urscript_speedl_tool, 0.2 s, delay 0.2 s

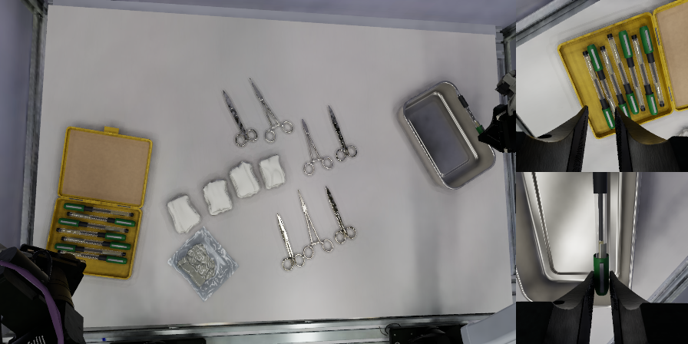R 613 751 169, -21 91 36, 87 1 50, 13. L -265 723 -97, -44 84 31, 46 -8 88, 25. Camera 850, 13 99 10, 99 -13 0

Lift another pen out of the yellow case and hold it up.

speedl(in_tool([0.000, 0.000, 0.000, 0.00, 0.00, 0.00]), a=5) # right
rq_move(255) # right
speedl(in_tool([-0.021, -0.010, 0.042, 0.15, -0.13, 0.05]), a=5) # left
rq_move(175) # left
